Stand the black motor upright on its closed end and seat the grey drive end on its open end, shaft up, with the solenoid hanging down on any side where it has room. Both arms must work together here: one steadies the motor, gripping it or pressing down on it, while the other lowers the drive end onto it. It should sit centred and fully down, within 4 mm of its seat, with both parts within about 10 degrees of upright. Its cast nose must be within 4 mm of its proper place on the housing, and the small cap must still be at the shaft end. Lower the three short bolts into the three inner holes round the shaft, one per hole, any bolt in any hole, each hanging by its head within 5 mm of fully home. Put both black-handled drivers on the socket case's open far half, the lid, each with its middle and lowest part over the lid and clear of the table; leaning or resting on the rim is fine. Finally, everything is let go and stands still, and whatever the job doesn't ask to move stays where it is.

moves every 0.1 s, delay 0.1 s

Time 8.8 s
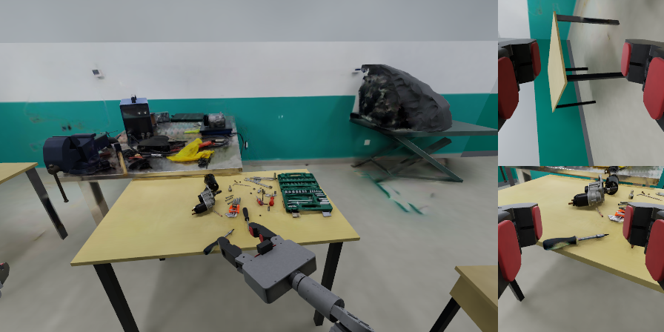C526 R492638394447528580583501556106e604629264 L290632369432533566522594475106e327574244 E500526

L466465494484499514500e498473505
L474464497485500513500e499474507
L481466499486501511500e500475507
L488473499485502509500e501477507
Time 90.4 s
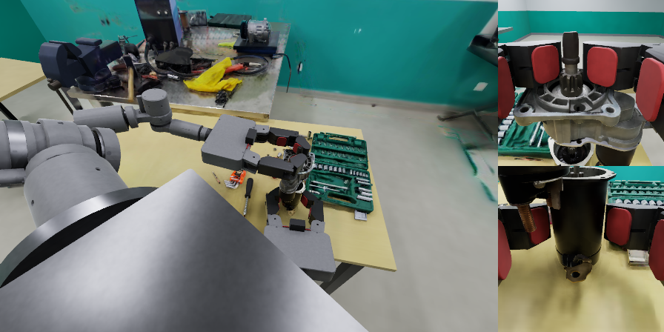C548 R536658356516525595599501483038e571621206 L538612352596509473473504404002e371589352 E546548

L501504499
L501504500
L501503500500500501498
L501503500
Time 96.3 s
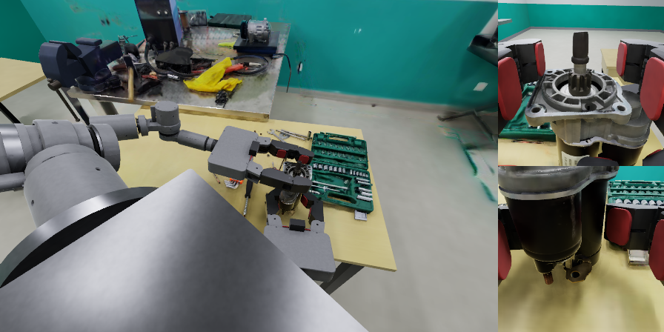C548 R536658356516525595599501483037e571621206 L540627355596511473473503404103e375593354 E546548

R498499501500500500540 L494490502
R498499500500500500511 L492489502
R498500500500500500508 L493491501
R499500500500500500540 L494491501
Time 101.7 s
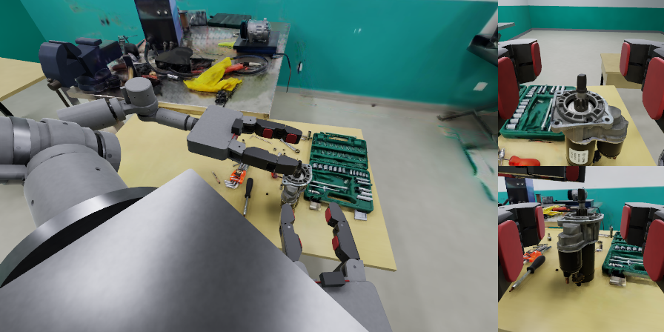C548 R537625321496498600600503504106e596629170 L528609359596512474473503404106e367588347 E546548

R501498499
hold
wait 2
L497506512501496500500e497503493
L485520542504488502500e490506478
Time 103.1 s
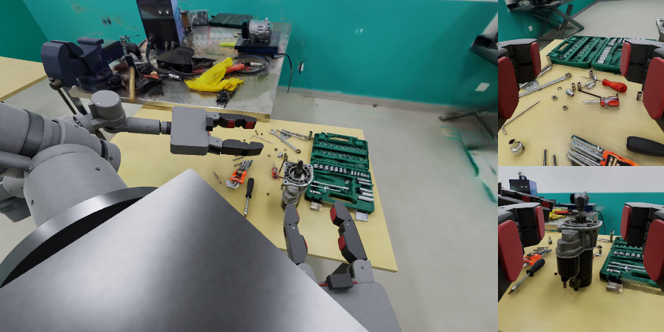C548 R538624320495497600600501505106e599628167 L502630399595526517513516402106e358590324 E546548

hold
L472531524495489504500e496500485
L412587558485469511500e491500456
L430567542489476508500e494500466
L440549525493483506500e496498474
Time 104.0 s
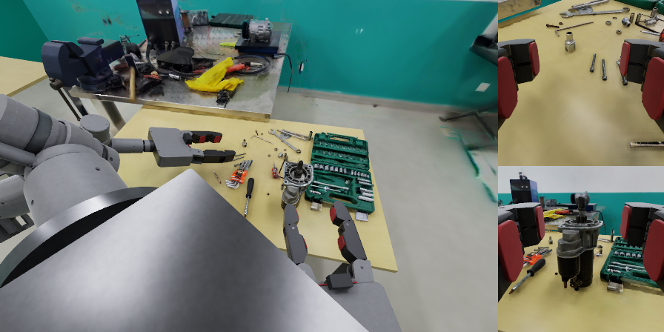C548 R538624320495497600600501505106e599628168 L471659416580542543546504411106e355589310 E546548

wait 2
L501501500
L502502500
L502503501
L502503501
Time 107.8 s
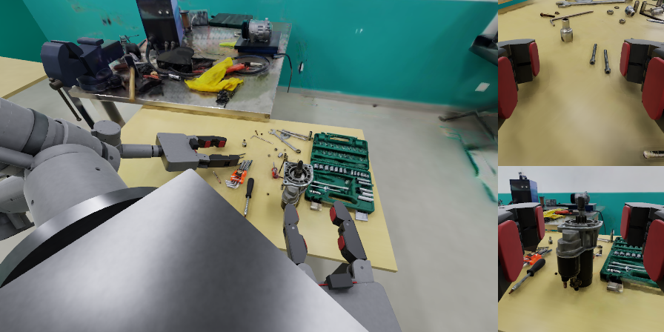C548 R538624320495497600600501505106e599628168 L475667418580542542545504411106e357592316 E546548

L501502500
L501502500
L500500500
hold
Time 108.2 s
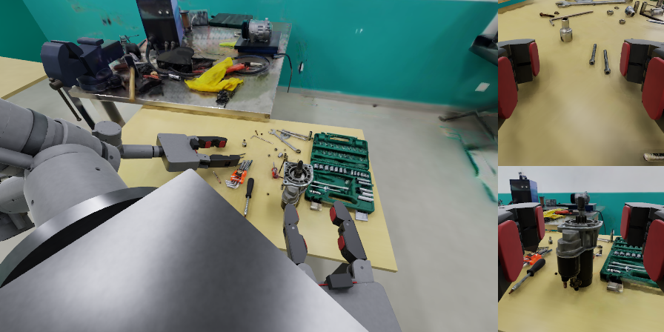C548 R538624320495497600600501505106e599628168 L475667418580542542545503411106e357592316 E546548

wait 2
L498501499
L496501498
L493500496
L490500494
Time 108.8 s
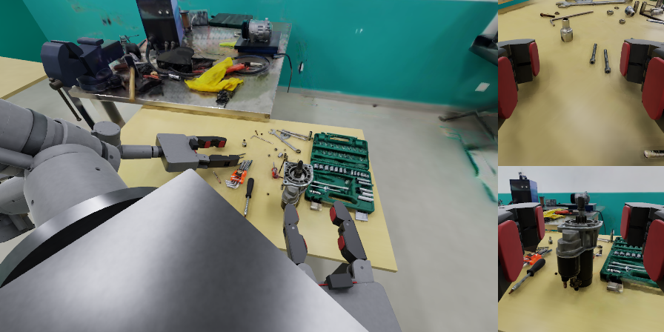C548 R538624320495497600600501505106e599628168 L474667418580542542545504411106e357593314 E546548

L491500495
L493500496
L493500496
L492500496
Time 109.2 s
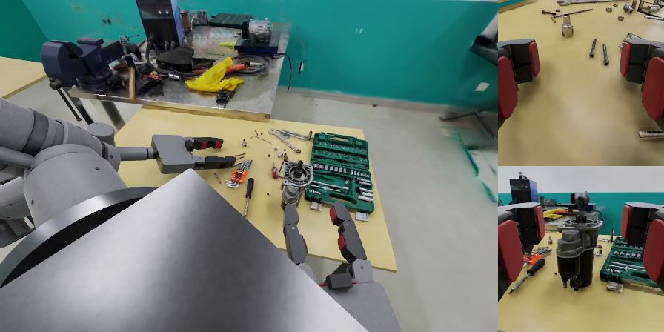C548 R538624320495497600600501505106e599628168 L471667416580542542545504411106e357593311 E546548

L493500496
L493500496
L494500497
L495500497
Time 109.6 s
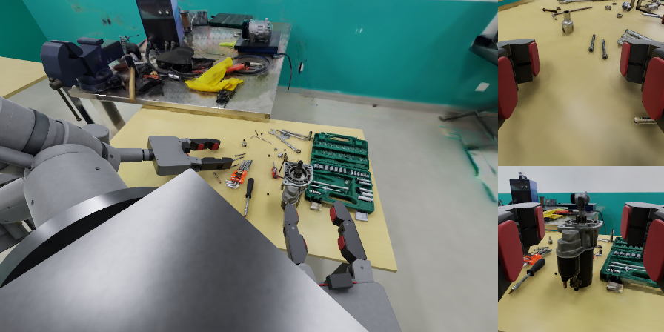C548 R538624320495497600600501505106e599628168 L468667414580542542545504411106e357593308 E546548

L495500497
L495500498
L496500498
L496500498
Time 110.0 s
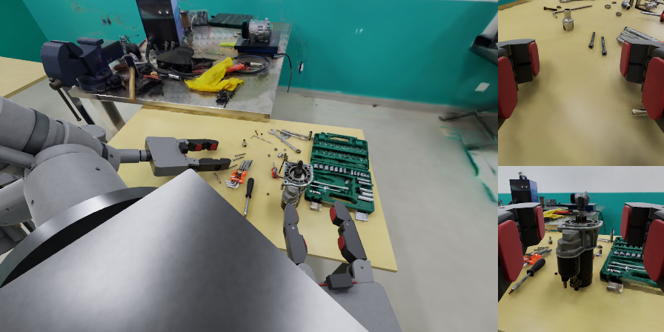C548 R538624320495497600600501505106e599628168 L466667413580541542545504411106e357593306 E546548

L496500498e498495499
L496500498e498495500
L496500498
L497500498
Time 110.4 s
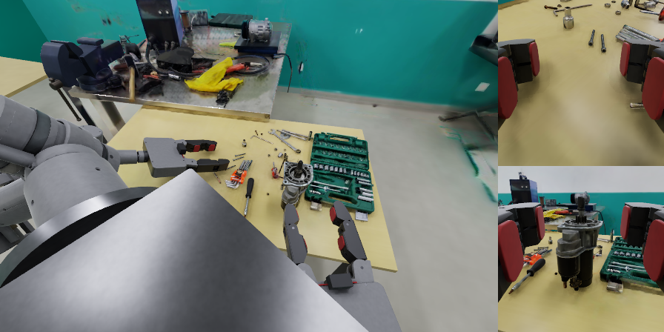C548 R538624320495497600600501505106e599628168 L464667412580541542545503411106e357592305 E546548

L498500498
L497500498
L496501498
L496500499
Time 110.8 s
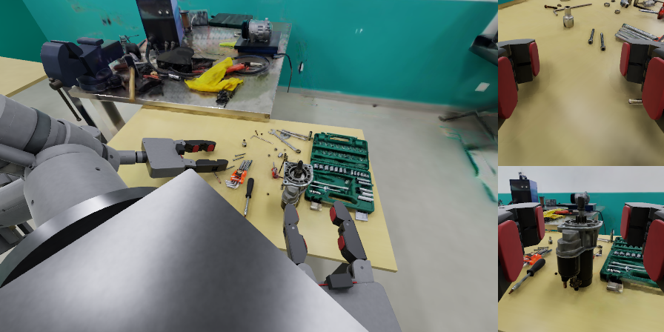C548 R538624320495497600600501505106e599628168 L463667412580541542545504411106e356592305 E546548

L497500499
L497500498
L497500498
L498500499
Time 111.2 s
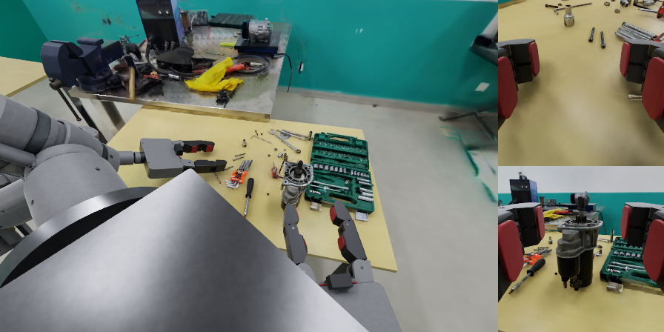C548 R538624320495497600600501505106e599628168 L461667411580541542545504411106e356592304 E546548

hold
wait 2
L500495500
L500489499
L501490494501499498500
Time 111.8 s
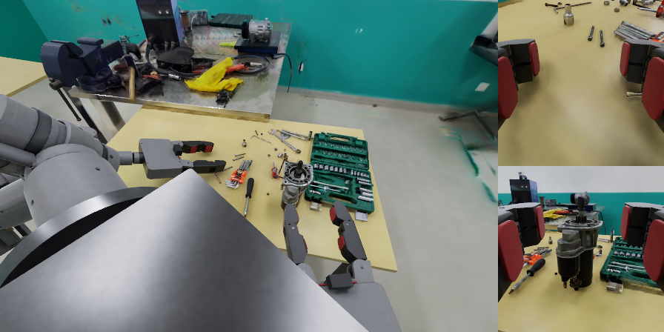C548 R538624320495497600600501505106e599628168 L461667410580542542545504411106e356591302 E546548

L502493490501498496500
L501496493501498497500
L502499492501498497500
L503499489502498496500
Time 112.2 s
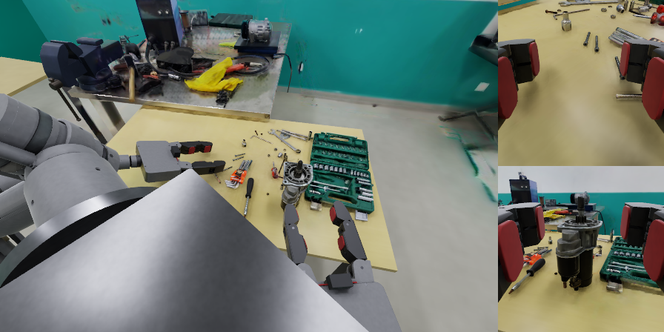C548 R538624320495497600600501505106e599628168 L461665407581538545547504412106e358593296 E546548

L503499488502499496500
L502499490502499496500
L502499491502498496500
L502499492501498497500
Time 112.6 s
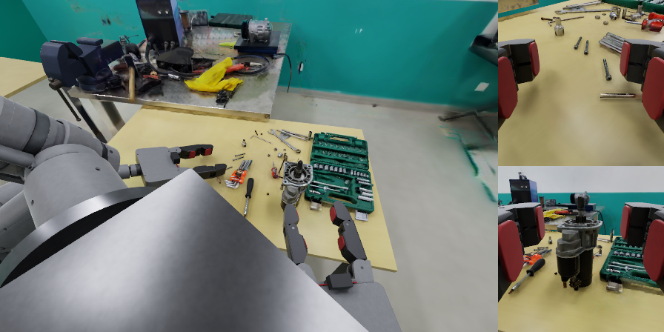C548 R538624320495497600600501505106e599628168 L462664403582533547548505413106e361597290 E546548

L502499492501499497500e506504489
L501500493501499497500
L502499494
L502499495501499498500
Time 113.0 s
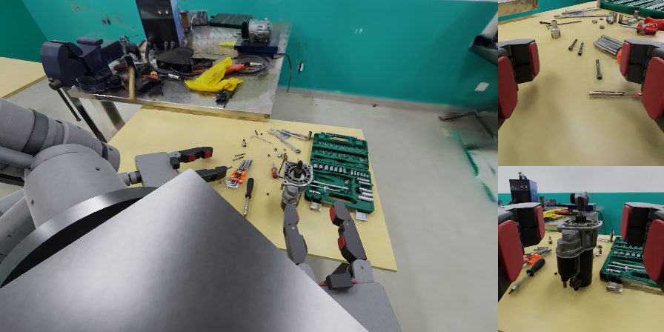C548 R538624320495497600600501505106e599628168 L463664399582528550550504414106e365600284 E546548

L501500496
L501499496500499498500
L501499496
L501499496501499498500
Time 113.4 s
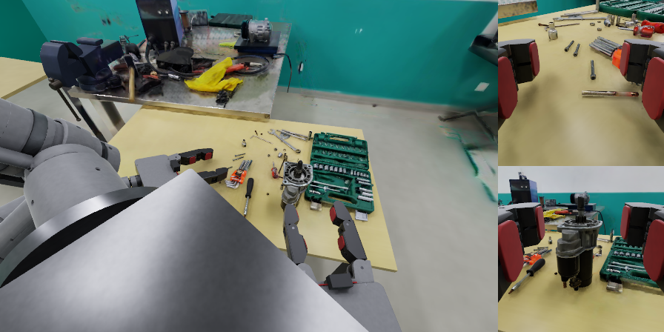C548 R538624320495497600600501505106e599628168 L463664397582526551552504414106e367601281 E546548

L500500496
L501499496
L501499496500499499500
L501500497501499498500
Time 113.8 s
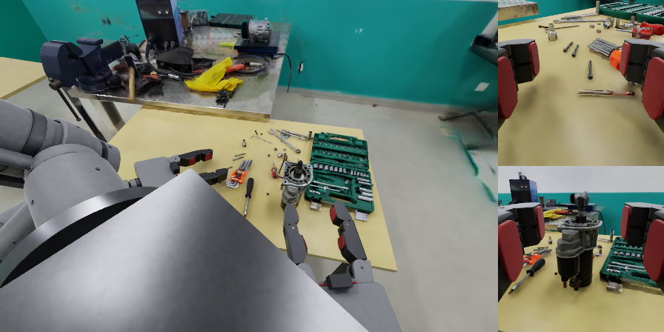C548 R538624320495497600600501505106e599628168 L464664396582524552553504415106e369603279 E546548

L501500497
L501499497
L501499496500499498500
L501500496
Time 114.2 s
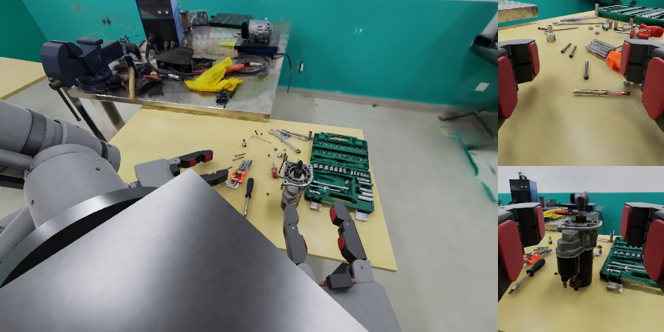C548 R538624320495497600600501505106e599628168 L464664394582522553553504415106e371604277 E546548

L500500496501499499500
hold
hold
hold
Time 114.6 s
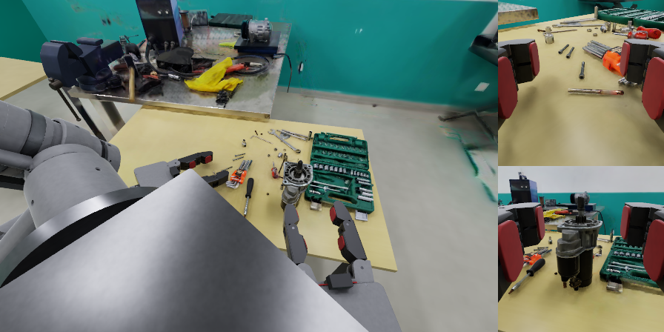C548 R538624320495497600600501505106e599628168 L464664393582520554554505416106e373605275 E546548

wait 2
L501501501500500499489
L502502502499500500489
L503501502499500500506
L502501500
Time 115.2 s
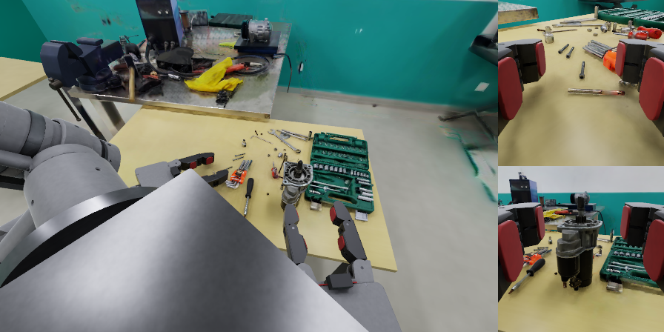C548 R538624320495497600600501505106e599628168 L465664393582520554554504416097e373605275 E546548

L502502501500500500488
L502502502500500501493
L502502502500500501510
L501502501
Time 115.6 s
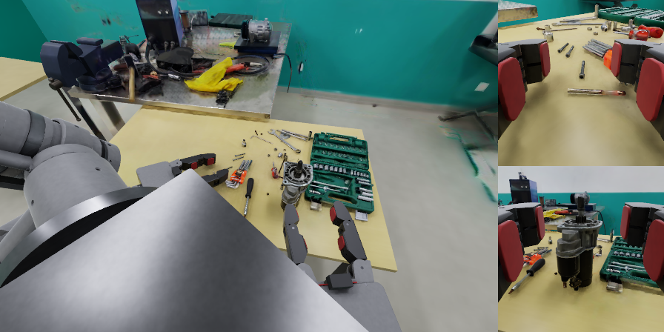C548 R538624320495497600600501505106e599628168 L466665394582521554554504416082e373605276 E546548

L502501501500500500494
L502502501500499500494
L502502501
L502501501
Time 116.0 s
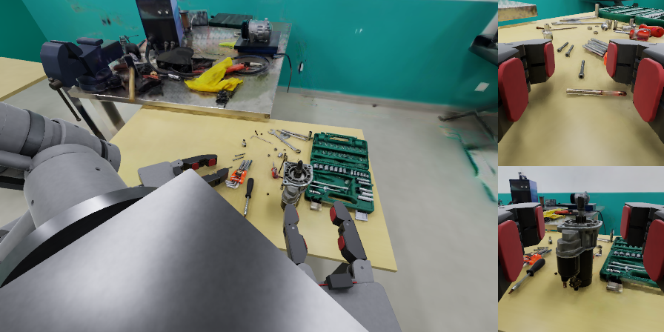C548 R538624320495497600600501505106e599628168 L467666394582521554554504416071e373606276 E546548

L502501501499500500496
L502502501499500500489
L502502502
L502502502500500500507
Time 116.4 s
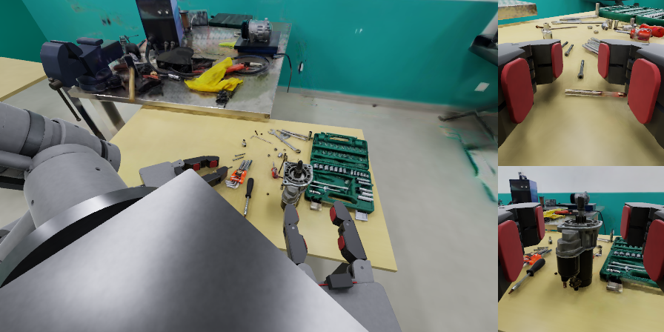C548 R538624320495497600600501505106e599628168 L468666395581521554555504416058e373606276 E546548

L502502501500500500495
L502502501500500500487
L502502501
L501502501500500501506
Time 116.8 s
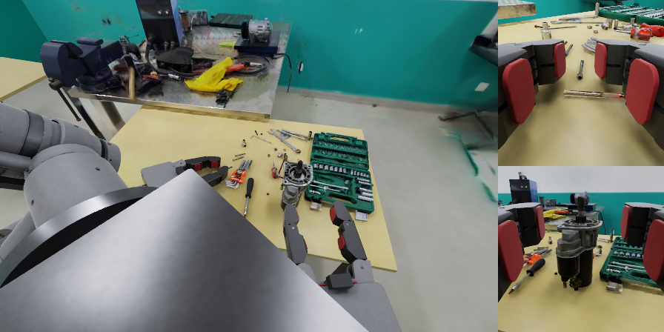C548 R538624320495497600600501505106e599628168 L469667395582521554555503416051e373607277 E546548

L501502501500500501495
L500503501
L500503500500500500508
L500503500
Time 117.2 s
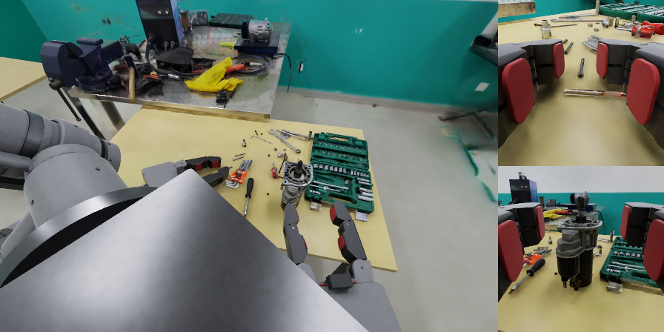C548 R538624320495497600600501505106e599628168 L469668396581522554555504416051e373607277 E546548

L500504500
L500504500
L501503500500500500508
L501503500
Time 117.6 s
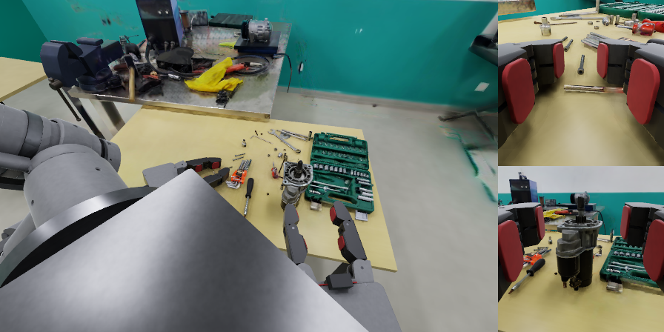C548 R538624320495497600600501505106e599628168 L469669396581521554554504416048e374608278 E546548

L500504500
L499504500
L499504500
L499507500
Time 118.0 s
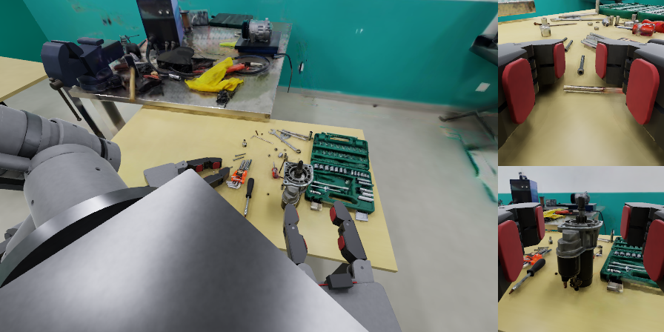C548 R538624320495497600600501505106e599628168 L470669396582520554554504416048e375609278 E546548

L499505500
L498508499
L499504500
L500500500
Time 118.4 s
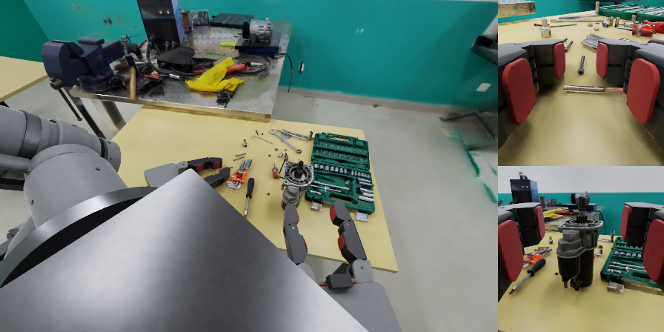C548 R538624320495497600600501505106e599628168 L470669396582519554554504416048e375610279 E546548

hold
L499502500
L499500500
hold
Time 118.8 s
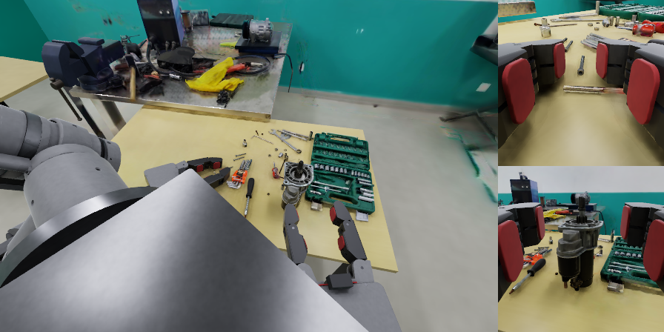C548 R538624320495497600600501505106e599628168 L470669396582520554554504416048e375609279 E546548

L499500500
L499499500
L499499500
L500499500
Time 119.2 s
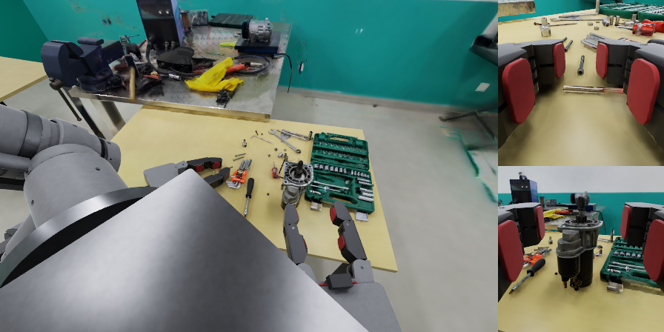C548 R538624320495497600600501505106e599628168 L470669396582521554555504416048e374609278 E546548

hold
L500501500
L500502500
L500500500
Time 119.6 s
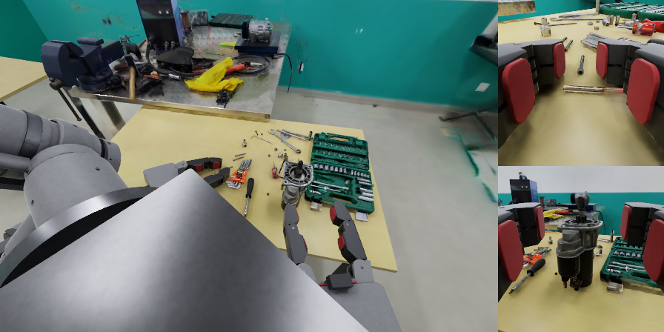C548 R538624320495497600600501505106e599628168 L470669396581521554555504416048e374608278 E546548

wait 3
L500499501
L500498502
L500500502500500500460
L500502501500500500460
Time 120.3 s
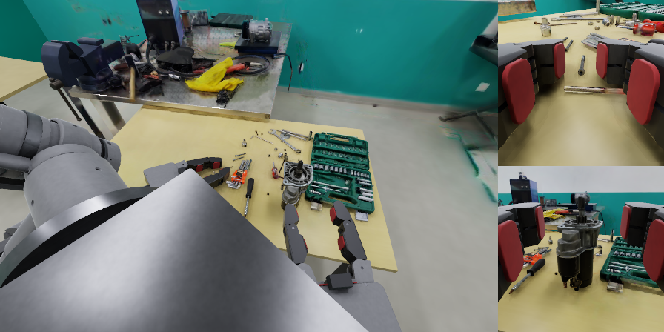C548 R538624320495497600600501505106e599628168 L470669396581521554555504416030e374609278 E546548

L501501500500500500496
hold
L500500500
hold
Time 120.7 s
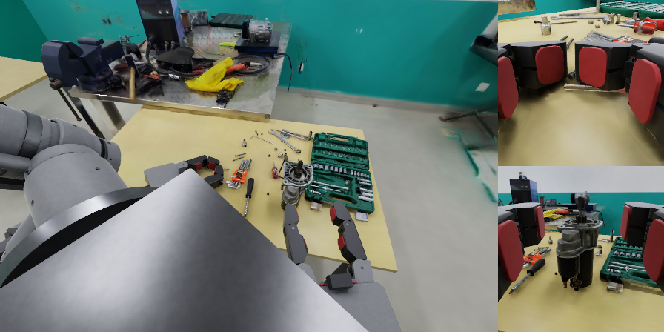C548 R538624320495497600600501505106e599628168 L470670396581521554555504416002e374609279 E546548

L500500500
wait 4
L500497500
L500494500
L503497505
L506499510
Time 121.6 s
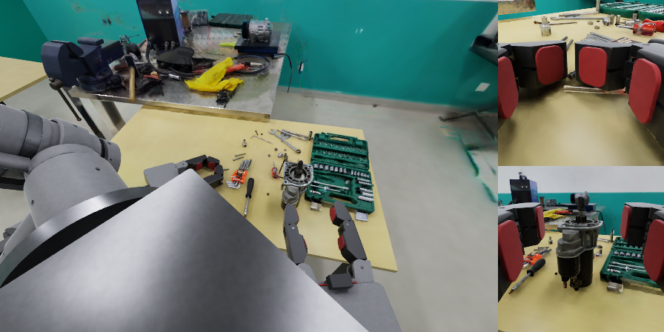C548 R538624320495497600600501505106e599628168 L470669396581522554555504416002e374608279 E546548

L505500510
L506500510
L507500511
L506499510
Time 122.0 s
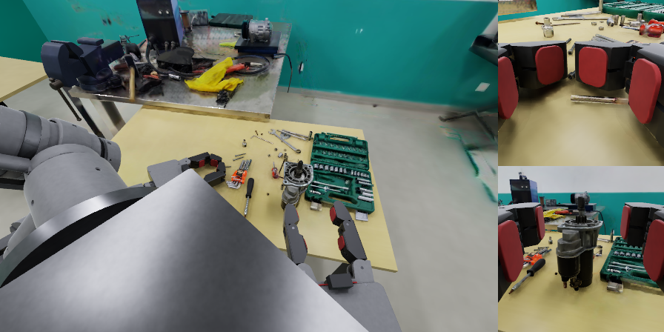C548 R538624320495497600600501505106e599628168 L472669401581522554555504416002e373609282 E546548

L503497505500500500540
L501495501500500500540
L496495500501503500540
L493495500501506500537
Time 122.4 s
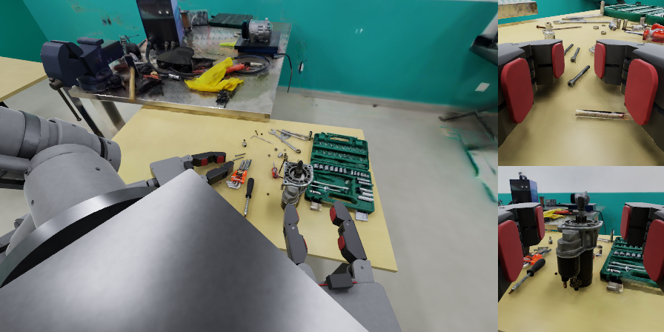C548 R538624320495497600600501505106e599628168 L474668402582522553554503416046e372610285 E546548

L494494499500506500537
L494495500500505500508
L495497500500505500511
L495497499500505500513
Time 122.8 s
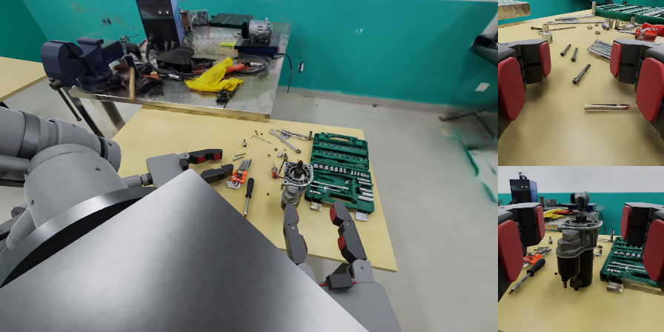C548 R538624320495497600600501505106e599628168 L470667402586522547547504412088e369608291 E546548

L495497499500504500500
L496496499501503500505
L497497500501503500500
L497497500500503500500
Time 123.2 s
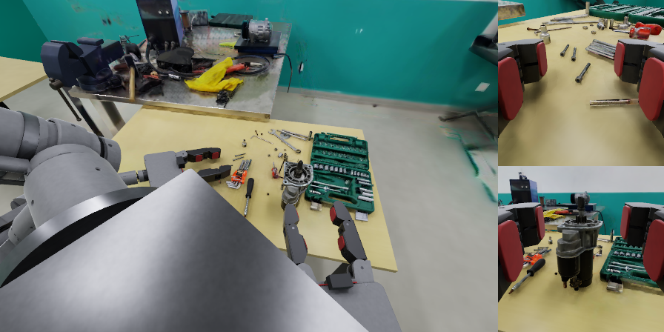C548 R538624320495497600600501505106e599628168 L468666402588522542542504409091e367607296 E546548

L498497500500502500506
L498498500500502500514
L497498499500503500512
L497498500500503500500
